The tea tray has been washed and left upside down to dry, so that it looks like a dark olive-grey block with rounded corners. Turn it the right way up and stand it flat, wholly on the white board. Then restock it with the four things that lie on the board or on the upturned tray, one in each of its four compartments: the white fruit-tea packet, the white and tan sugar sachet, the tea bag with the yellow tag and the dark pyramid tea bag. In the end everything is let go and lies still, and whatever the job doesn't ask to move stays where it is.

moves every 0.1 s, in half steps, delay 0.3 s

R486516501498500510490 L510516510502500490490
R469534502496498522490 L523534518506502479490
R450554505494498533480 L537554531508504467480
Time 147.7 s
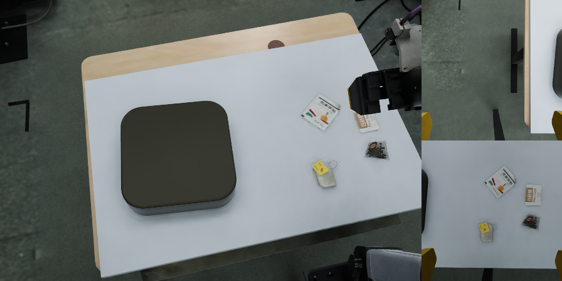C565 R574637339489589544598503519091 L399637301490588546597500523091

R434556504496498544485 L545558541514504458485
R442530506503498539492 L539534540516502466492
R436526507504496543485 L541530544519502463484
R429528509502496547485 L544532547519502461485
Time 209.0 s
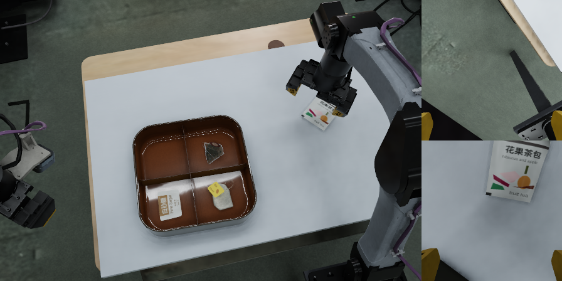C565 R562685365499600504585503447087 L412671299500600499588500452092

R533560530492514501500
R520558524496510499500
R507556520500506500500
R499558516
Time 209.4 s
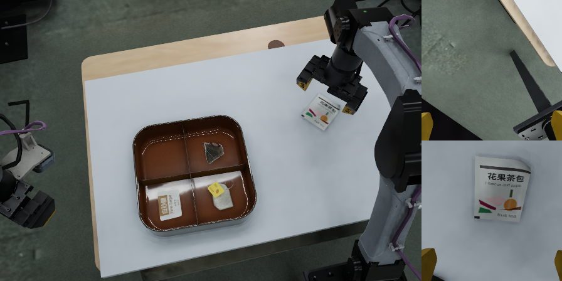C565 R569691368500600499581500441092 L412671299500600499588500452092

R501564508
R499566504494504499500
R499564504494504501500
R502564502494504499500
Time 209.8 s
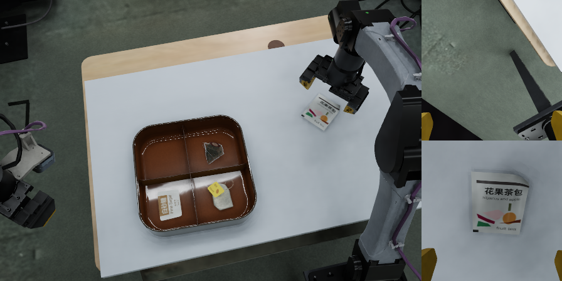C565 R569693370500600502580501441092 L412671299500600499588500452092

R502564500494504499500
R500562498494504499500
R500556500494502501500
R500550500494502501500
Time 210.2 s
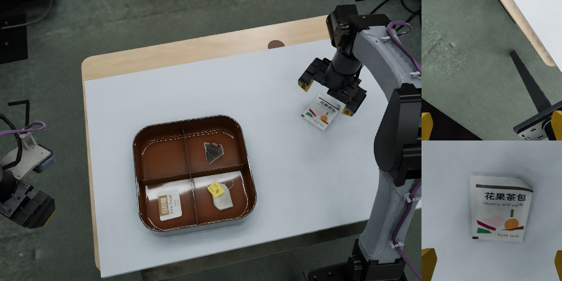C565 R569696370500600502580501440092 L412671299500600499588500452092

R500546500494502499500
R500544498494502499500
R501544496494502501500
R503544496494502501500
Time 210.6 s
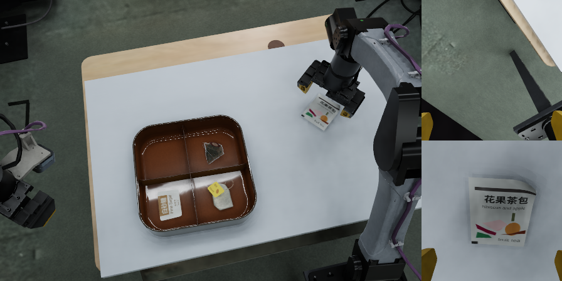C565 R569697371500600502580501440092 L412671299500600499588500452092

R501540496494502501500
R500524500
R500508502
hold
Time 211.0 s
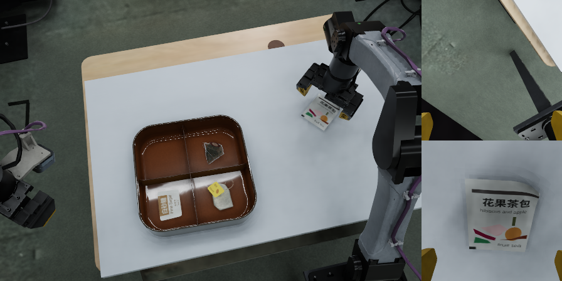C565 R569702370500600499580500440092 L412671299500600499588500452092

hold
hold
R500498498
R500496498
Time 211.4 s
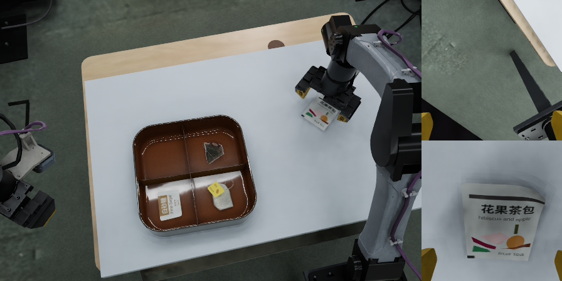C565 R569703371500600500580500440092 L412671299500600499588500452092

R500496498
hold
hold
R500496498
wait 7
R501502496500504500500
R503508494500508500500
R503516492500508500500
R503518496
R503518505
R502516511508502499500
R501516514508500499500
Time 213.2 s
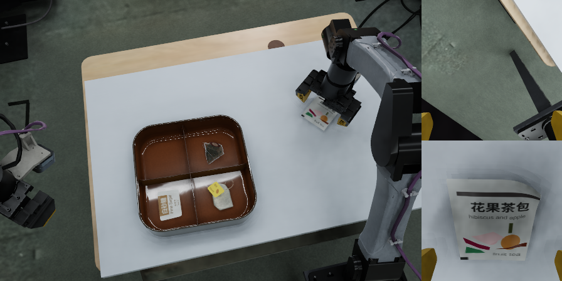C565 R570706368500600496578498437092 L412671299500600499588500452092

R499516516508500499500
R499516516508500499500
R499518514506500499500
R500520512
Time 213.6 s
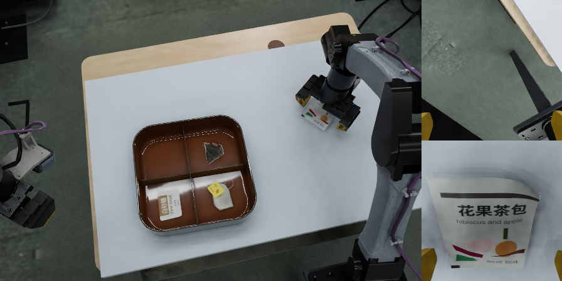C565 R570708367500600496577498437092 L412671299500600499588500452092

R500522512
R500526510
R500528510
R500528510
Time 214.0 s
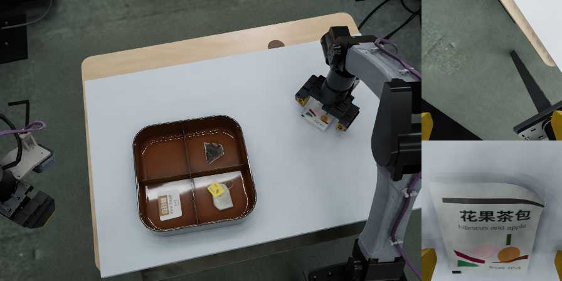C565 R570710368499600498577499437092 L412671299500600499588500452092

R500532510
R501528508
R501524508
R501524508502500498482
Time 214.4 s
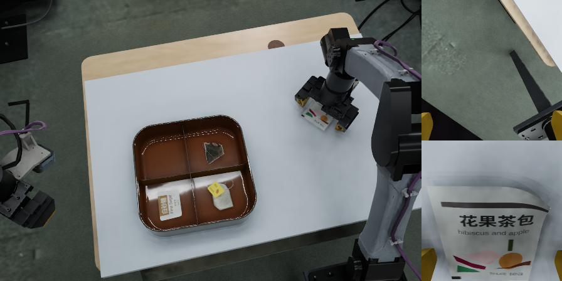C565 R570710368499600499577500437092 L412671299500600499588500452092

R501524508502500498482
R501524506500500498470
R501524504500500498480
R501524504500500498470
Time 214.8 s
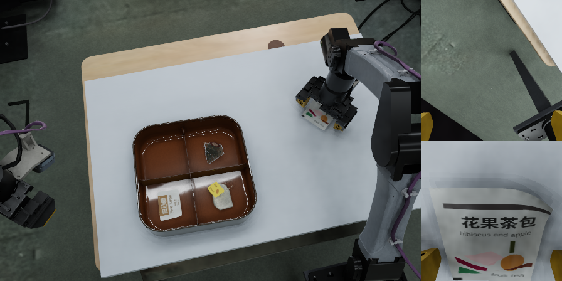C565 R570710368499600499577500436071 L412671299500600499588500452092

R499524504500500500480
R499522504500500500482
R499522504500500500487
R499512504500500500488
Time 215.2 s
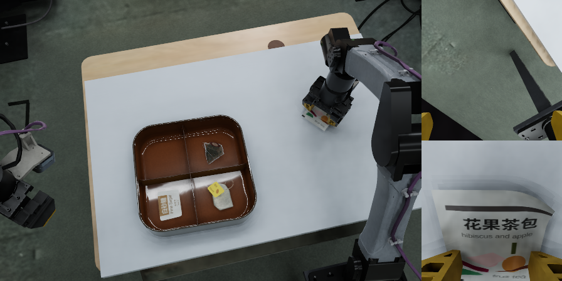C565 R570710368500600500577500436042 L412671299500600499588500452092

R497504504500500500489
R497488504
R497472504
R499444504
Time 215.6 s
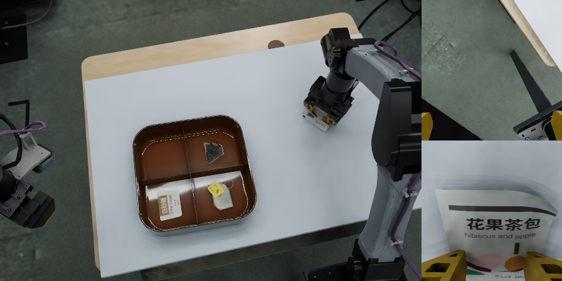C565 R570710368500600499577500436040 L412671299500600499588500452092

R499418506
R499426506
R498444502
R499460496
R498464500
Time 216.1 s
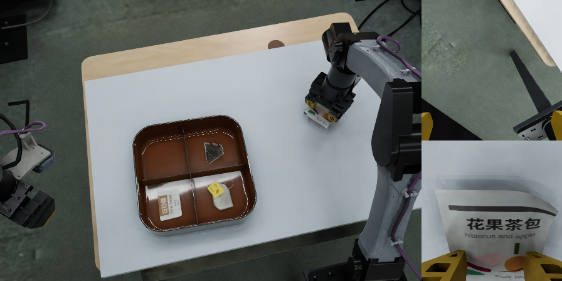C565 R570705369500600498577499436040 L412671299500600499588500452092

R499464506
R499464508506500499490
R499468508506500499490
R499476506
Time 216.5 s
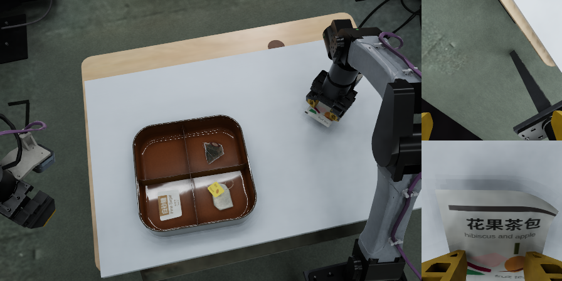C565 R570704368500600496577498436040 L412671299500600499588500452092

R498488502
hold
R500504500
R502504502
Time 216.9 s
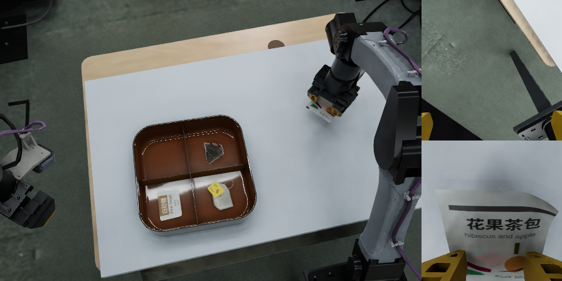C565 R570700369500600499577500436040 L412671299500600499588500452092

R502504502
R502504502
R502504500
R502504500
R502504500
R502504500
R502504500
R502504500
R500504500
R500504500
R502504500
R502504500
R500504500
R485490495500494500490
R469476490500488502490
R444468482502482502490
R423460474502478502490
R422458471504478503490
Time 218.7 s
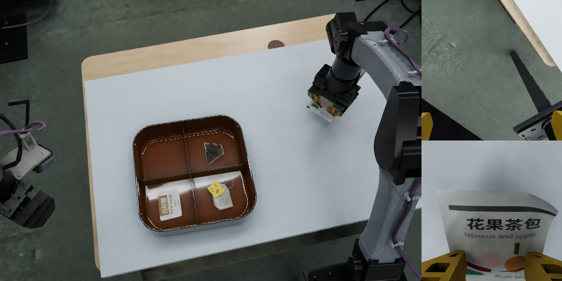C565 R569699369500600499578499437041 L412671299500600499588500452092

R420454469504480503490
R423454466504482503490
R419456463502482502490
R438462470502486502490
